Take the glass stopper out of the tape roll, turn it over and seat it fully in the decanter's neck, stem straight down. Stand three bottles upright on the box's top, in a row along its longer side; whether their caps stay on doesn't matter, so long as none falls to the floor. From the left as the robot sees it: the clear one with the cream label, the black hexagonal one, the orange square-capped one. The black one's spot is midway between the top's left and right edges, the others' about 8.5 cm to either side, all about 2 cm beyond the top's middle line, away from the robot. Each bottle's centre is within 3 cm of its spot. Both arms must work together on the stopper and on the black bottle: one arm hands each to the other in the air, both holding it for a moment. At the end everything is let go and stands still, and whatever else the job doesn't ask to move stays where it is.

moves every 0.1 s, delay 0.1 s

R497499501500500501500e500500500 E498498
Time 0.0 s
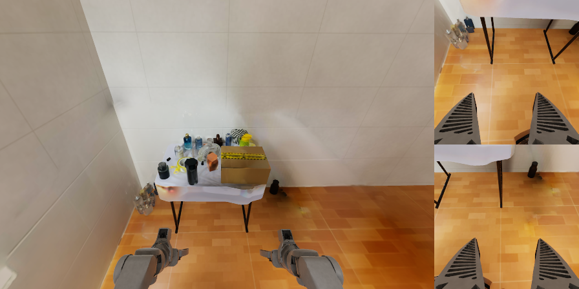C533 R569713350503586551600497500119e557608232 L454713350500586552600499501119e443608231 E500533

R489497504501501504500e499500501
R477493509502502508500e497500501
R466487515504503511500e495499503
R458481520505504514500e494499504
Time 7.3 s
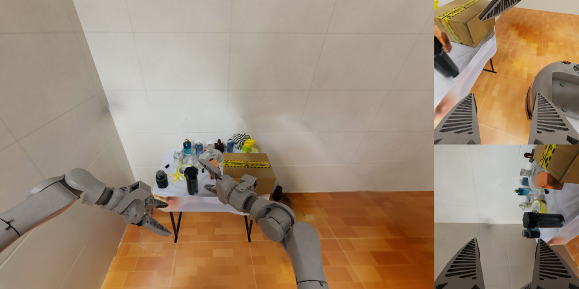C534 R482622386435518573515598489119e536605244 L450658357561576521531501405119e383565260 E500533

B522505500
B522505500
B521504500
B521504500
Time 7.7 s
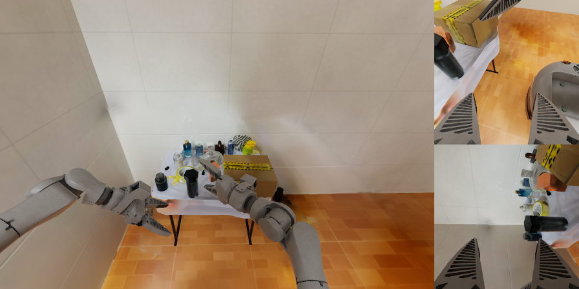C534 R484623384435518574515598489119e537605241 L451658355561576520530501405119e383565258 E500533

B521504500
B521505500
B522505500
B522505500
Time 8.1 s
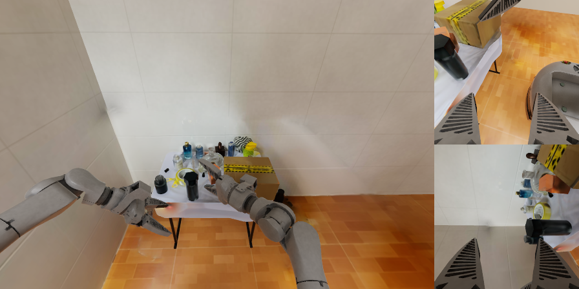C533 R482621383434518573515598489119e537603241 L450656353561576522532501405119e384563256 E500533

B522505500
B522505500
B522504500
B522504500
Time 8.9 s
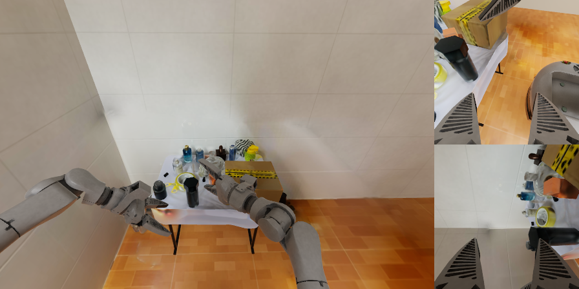C533 R484622387435518574515598489119e538605244 L452658358561576521531501405119e384565261 E500533

B522505500
B522505500
B522504500
B522504500
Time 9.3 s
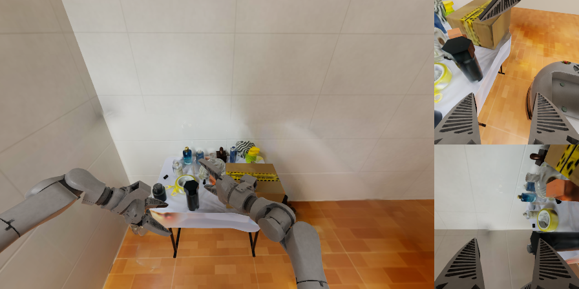C533 R485620387435518574515598489119e539602243 L453655357561576521530501405119e385563260 E500533

B522504500
B521505500
B521505500
B521505500
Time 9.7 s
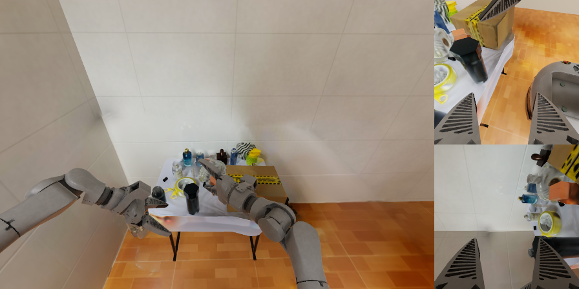C533 R486623385435518574515598489119e540605242 L454658355561576521531501405119e386565258 E500533

B521505500
B522505500
B522504500
B522504500
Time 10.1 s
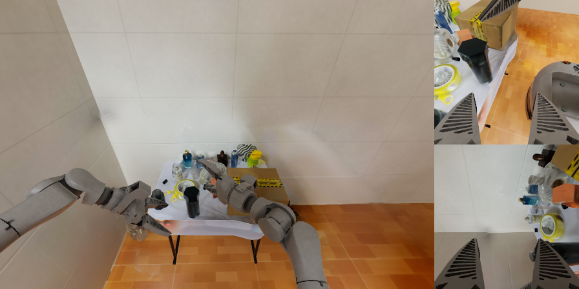C534 R484625382434518573515598489119e539607240 L452660353561576522532501405119e385567255 E500533

B522504500
B522505500
B522505500
B521505500
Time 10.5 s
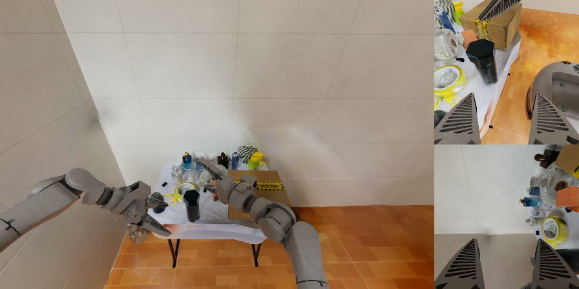C532 R484620387435518574515598489119e537603243 L451656358561576520530501405119e383563261 E500533

B521505500
B521505500
B521504500
B522504500
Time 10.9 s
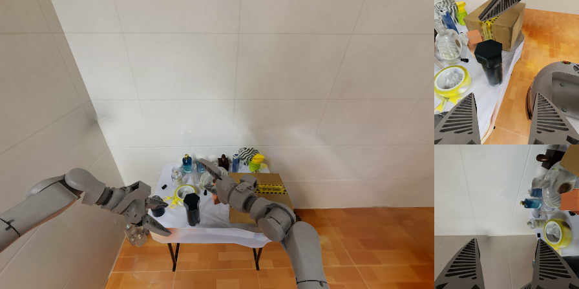C534 R485629386435518574515598489119e539611243 L453664356561576521531501405119e386572259 E500533

B522504500
B522505500
B522505500
B522505500
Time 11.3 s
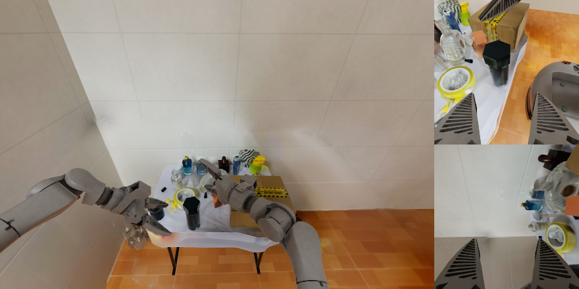C533 R486623387435518574515598489119e539605243 L454658357561576521530501405119e386566261 E500533

B521505500
B521505499
B521505500
B521504500
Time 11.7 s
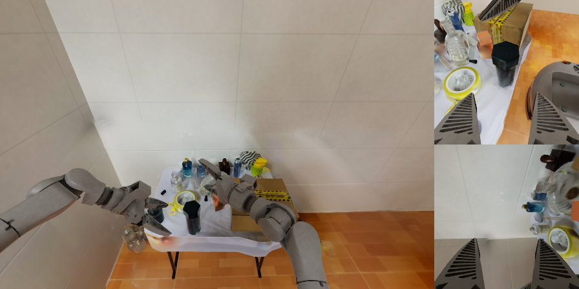C534 R485620386435518574515598489119e538603243 L453656357561576521530501405119e385563260 E500533

B522504500
B522504500
B522505500
B522505500
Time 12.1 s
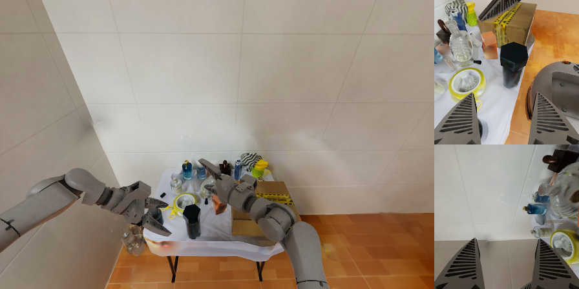C534 R485628386436518575515598489119e536610242 L452663357562576520529501404119e383571261 E500533

B522505500
B522505500
B521504500
B521504500
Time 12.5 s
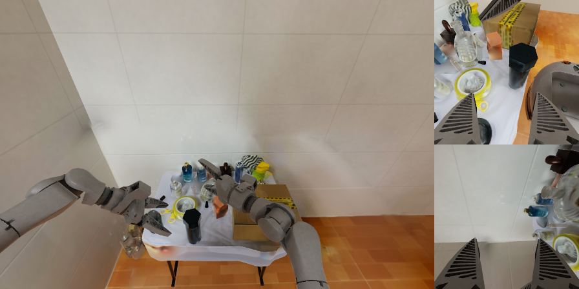C533 R485621381436518574515598489119e538603237 L453656351561576520530501405119e384564255 E500533

B521504500
B521505500
B522505500
B522505500
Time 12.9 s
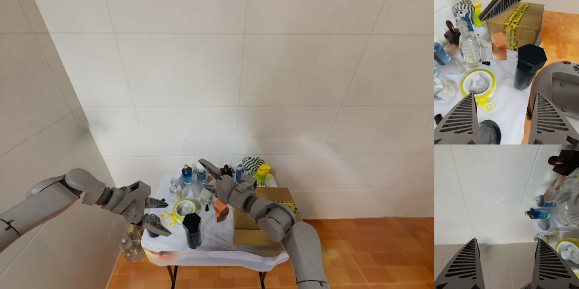C534 R488623386436518574515598489119e540606242 L455659357561576520530501404119e386566260 E500533

B522505500
B522505500
B522505500
B521504500
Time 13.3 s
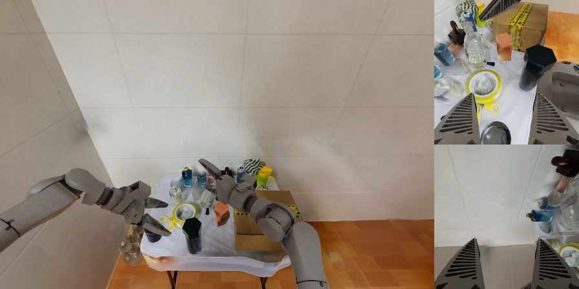C534 R486624386435518574515598489119e540607243 L454660357561576521531501405119e386567260 E500533

B521504500
B521504500
B521505500
B522505500
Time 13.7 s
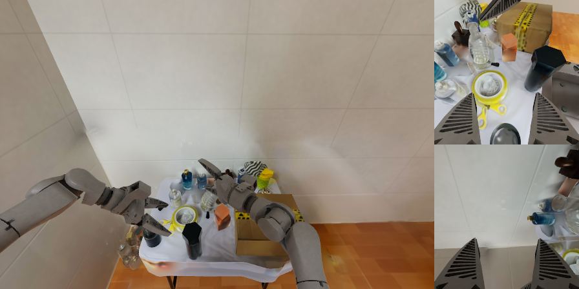C533 R483622386435518574515598489119e536605242 L451658356561576521530501405119e382565260 E500533

B522505500
B522505500
B522505500
B522504500
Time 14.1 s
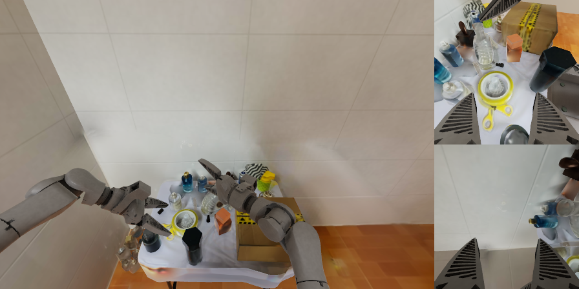C534 R487625386435518573515598489119e542607243 L455660356561576521531501405119e388568259 E500533

B521504500
B521504500
B516504500
B512503499
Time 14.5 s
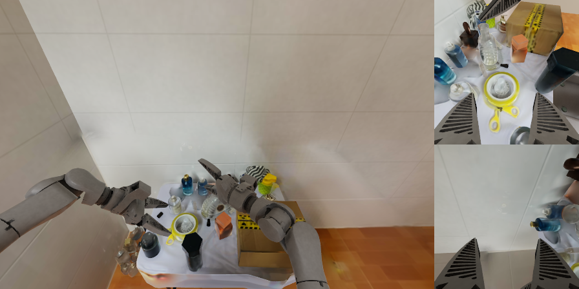C533 R486625386435518574515598489119e539608242 L454661356561576521530501405119e386568259 E500533

B507503500
hold
hold
hold
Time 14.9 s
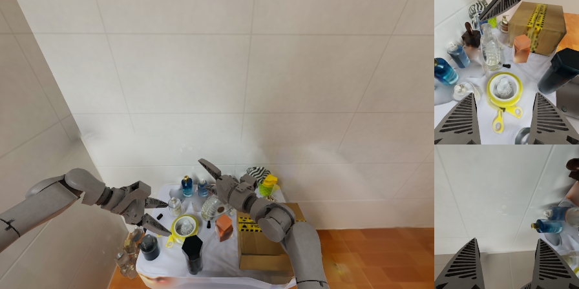C533 R485620384435518574515598489119e538603241 L453656355561576521530501405118e385564259 E500533

hold
L504504502500500500495
L508508504500500500495
L510510506500500500492
L510510506500499500492
L507507506500499500492e501498509
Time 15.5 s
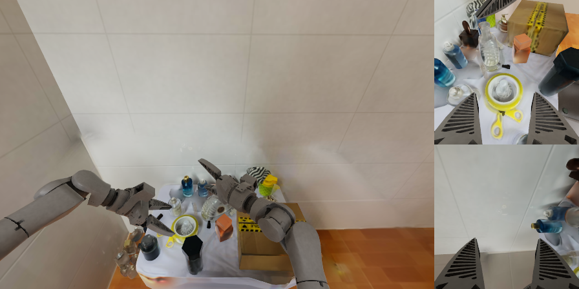C533 R485620384435518574515598489119e538603241 L456659356562576520530501405107e386565260 E500533

L507508505500500500492e501497510
L505506508501500501492
L508507507500499500492
L510510506500499500492
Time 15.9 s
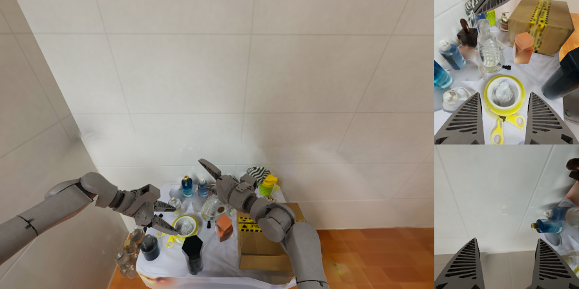C533 R485620384435518574515598489119e538603241 L460662357562576520530501405095e387566263 E500533

L507508505500500501492
L507508504500500500492
L507510504500499500492
L509512504500500500492
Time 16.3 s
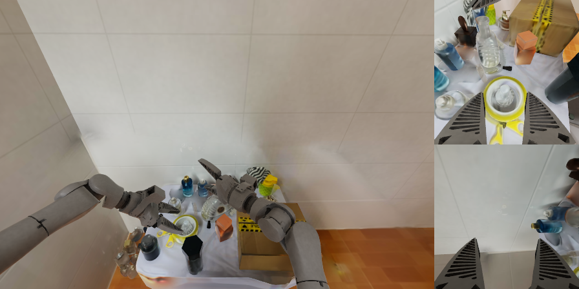C533 R485620384435518574515598489119e538603241 L463666359561576520531501405082e389568266 E500533

L509512504500500500492e505503509
L509510505500500500492e505503508
L508508506501500500492
L509510506501500500492
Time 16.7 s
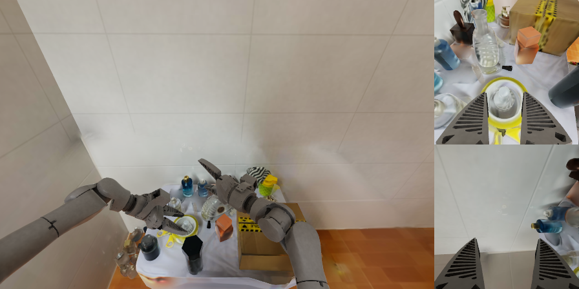C533 R485620384435518574515598489119e538603241 L467671360561576520530501405067e392571268 E500533

L508509504500500500492
L505504503500500500492
L502503500500500501492
L500503499500500501492
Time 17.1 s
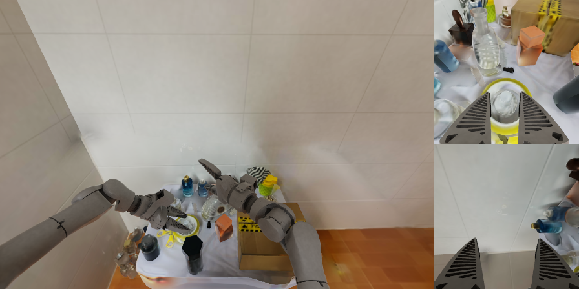C533 R485620384435518574515598489119e538603241 L468672361561576521530501405056e393572269 E500533

L500503498499500500492
L500503498499500500492
L500502498500500500492
L500500500500500500492
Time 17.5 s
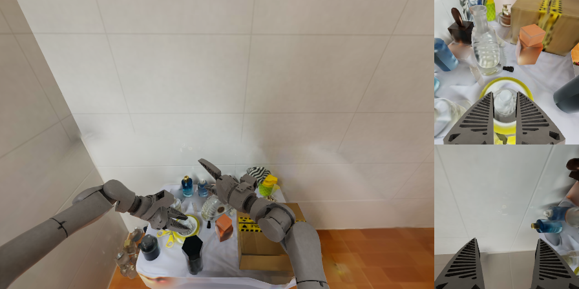C533 R485620384435518574515598489119e538603241 L469673361561576520531501405043e393572269 E500533

L500500500500500500492
L499499501500500500492
L500500500500500500492
L500500500500500500492
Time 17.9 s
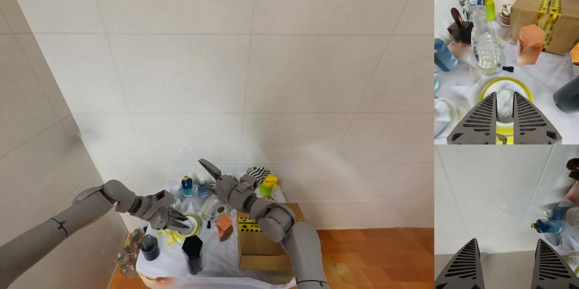C533 R485620384435518574515598489119e538603241 L469673361561576520530501405031e393572269 E500533

L500500500500500500492
L500500500500500500492
L500500500500500500492
L500500500500500500495
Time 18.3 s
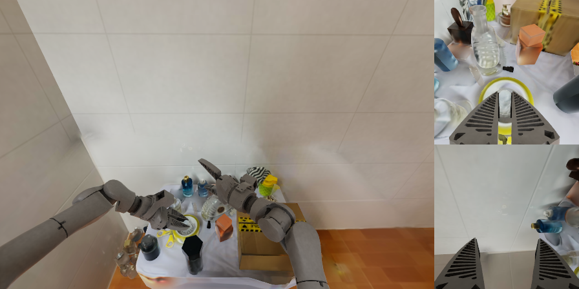C533 R485620384435518574515598489119e538603241 L469673361561576520530501405024e393572269 E500533

L500500500500500500495
L500494500500500500506
L500488500
L499484500
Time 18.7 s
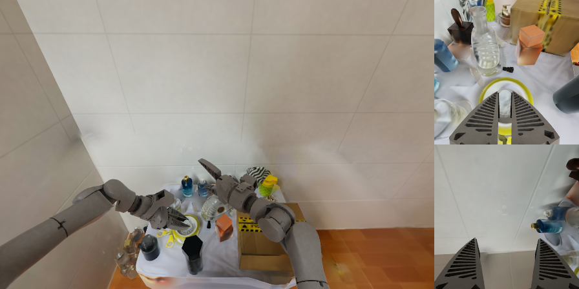C533 R485620384435518574515598489119e538603241 L468671361561577520530501405024e393571269 E500533

L500484498
L500485498
L500485498
L500484498
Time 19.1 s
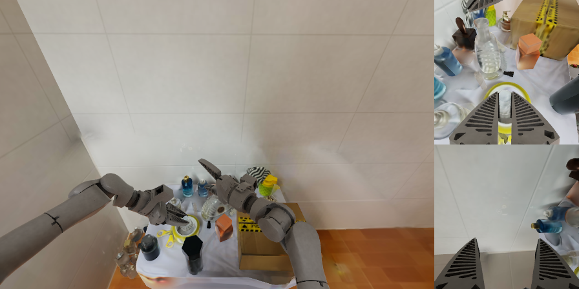C533 R485620384435518574515598489119e538603241 L468665361561576520530501405024e391569268 E500533

L501486498
L501493498
L501497498
L500498499
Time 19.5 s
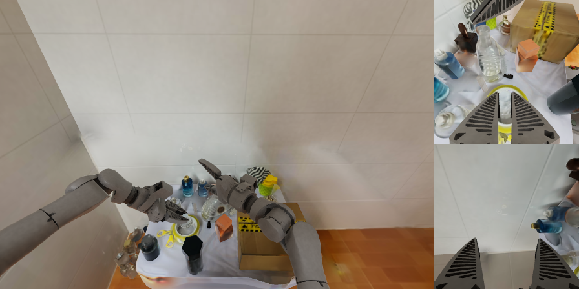C533 R485620384435518574515598489119e538603241 L468662361561577520530501405024e390568268 E500533

L501499499
hold
hold
hold
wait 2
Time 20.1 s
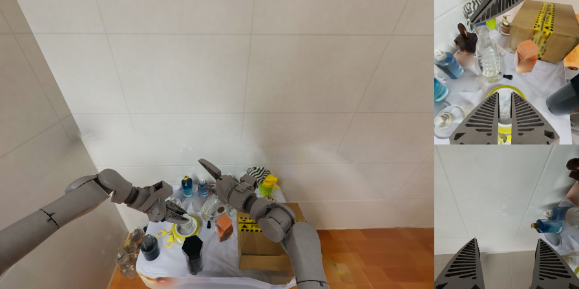C533 R485620384435518574515598489119e538603241 L469662361561576520530501405024e390569268 E500533

L501496504499497497500e501502498
L506486514495489488500e505511497
L512476524490479476500e512522494
L513468530485473464500e518531490
L506464530482470456500e523536487
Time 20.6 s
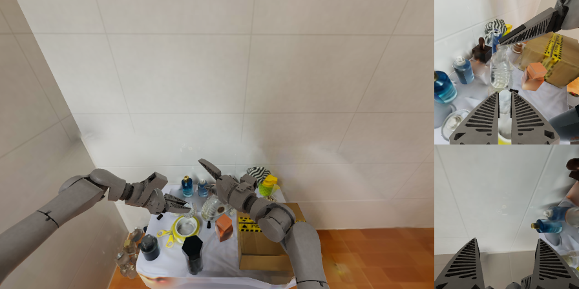C533 R485620384435518574515598489119e538603241 L471650372576557531551477417024e394575265 E500533

L496464528481469452500e525537484
L487471521483472454500e525534482
L482482512487479462500e522527484
L487492504492487475500e516517490
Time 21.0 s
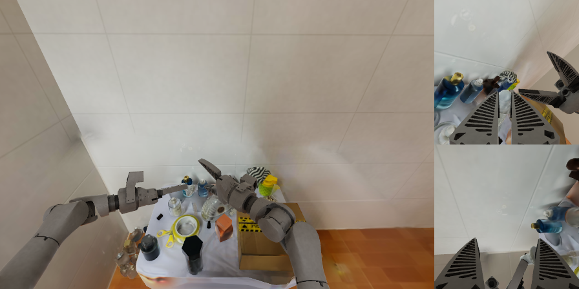C533 R485620384435518574515598489119e538603241 L464635383582515555548429448024e401586260 E500533

L497499500496495489500e508508495
L502502498498499497500
L502501499
hold
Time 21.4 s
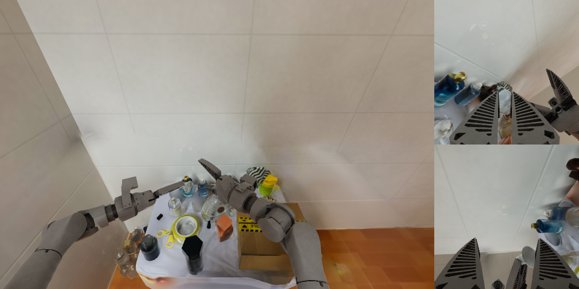C533 R485620384435518574515598489119e538603241 L463634383581509559542422453024e404589258 E500533

hold
L508498501499498496500e506506496
L523490502497494486500e519518488
L538479501493490473500e537530476
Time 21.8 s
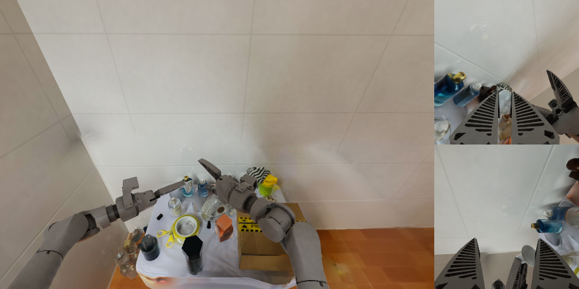C533 R485620384435518574515598489119e538603241 L466632384578503562538419456024e409593255 E500533

L542476497489487464500e551535467
L536476492488488463500e556531462
L524482489489490468500e551522465
L514488491493494479500e535512475
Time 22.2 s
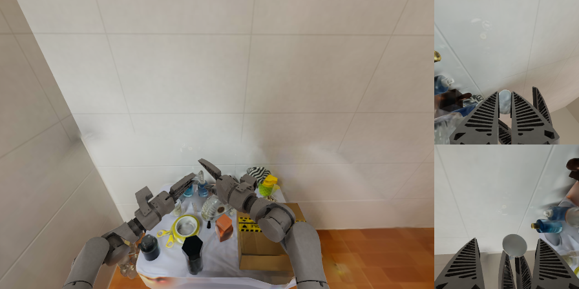C533 R485620384435518574515598489119e538603241 L478622383562480576501404474024e424603245 E500533

L507496494497498491500e516505488
L502498498
hold
hold
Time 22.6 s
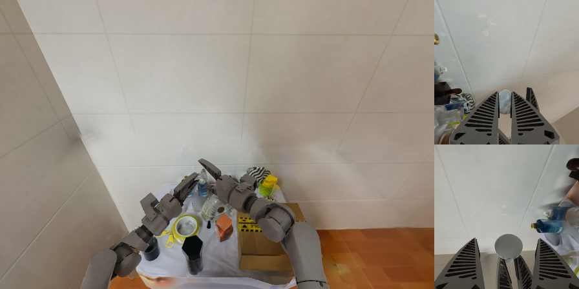C533 R485620384435518574515598489119e538603241 L480621381559477578494403476024e431605241 E500533

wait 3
R500500500500500500495
R500500500500500500495
R500500500500500500492
R500500500500500500492
R500500500500500500492
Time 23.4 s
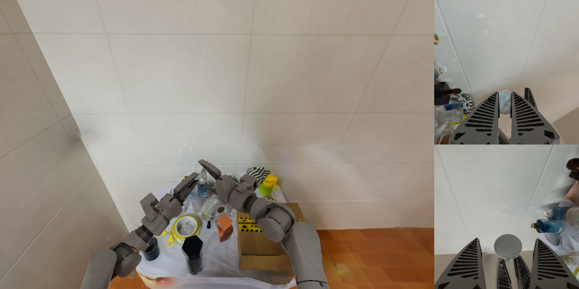C533 R485620384435518574515598489106e538603241 L480621381559477578494403476024e431605240 E500533

R500500500500500500492
R500500500500500500492
R500500500500500500492
R500500500500500500492
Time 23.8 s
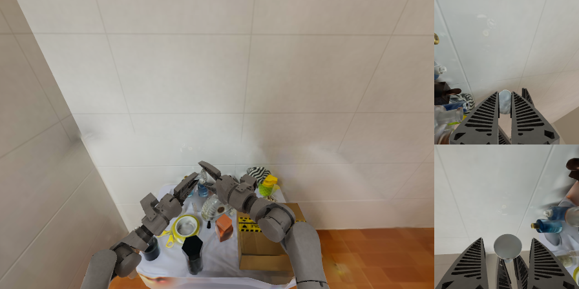C533 R485620384435518574515598489093e538603241 L480621381559477578494403476024e431605240 E500533

R500500500500500500492
R500500500500500500492
R500500500500500500492
R500500500500500500492
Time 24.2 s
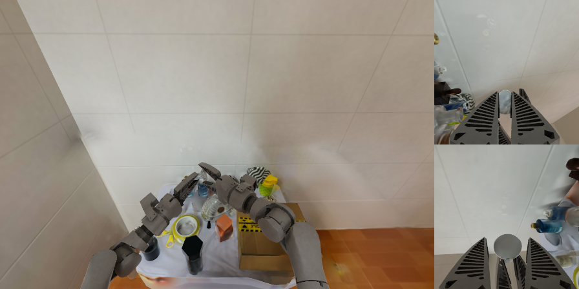C533 R485620384435518574515598489079e538603241 L480621381559477578494403476024e431605240 E500533

R500500500500500500492
R500499500500500500492
R500499500500500500492
R500499500500500500492
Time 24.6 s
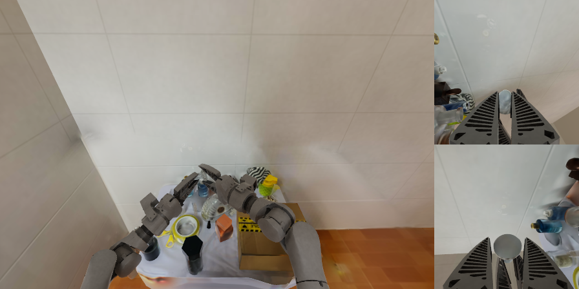C533 R485620384435518574515598489066e538603241 L480621381559477578494403476024e431605240 E500533

R500499500500500500492
R500499500500500500492
R500499500500500500492
R500499500500500500492
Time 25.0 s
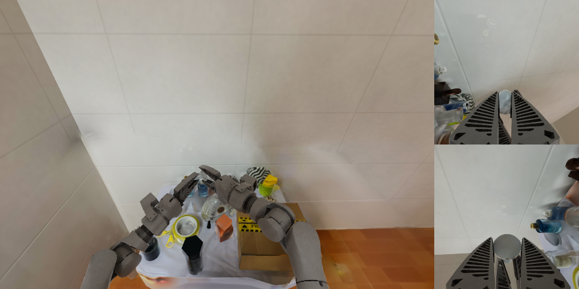C533 R485621384435519574516598489058e538603241 L480621381559477578494403476024e431605240 E500533

R500499500500500500495
R500499500500500500495
R500499500501500500506
hold
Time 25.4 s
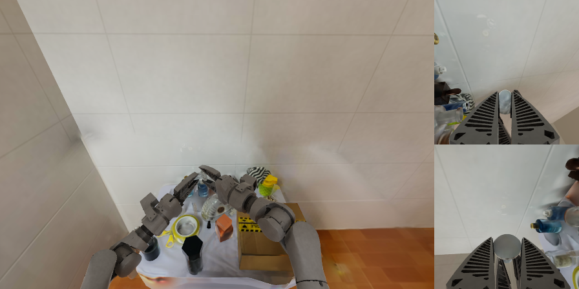C533 R485620384435519574516598489057e538603241 L480621381559477578493403476024e431605240 E500533

hold
hold
hold
hold
L500501500499500500517
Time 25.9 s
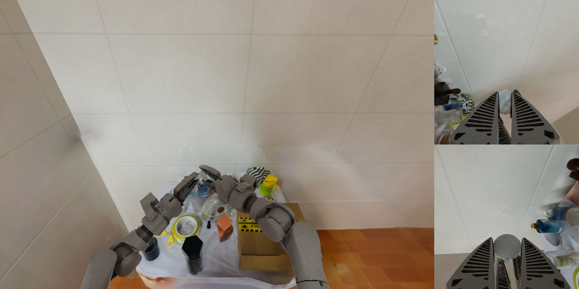C533 R485620384435518574516598490057e538603241 L480621381559477578493403476024e431605240 E500533

L500501500499500500517
L500500500500500500511
R499501499
R500501499
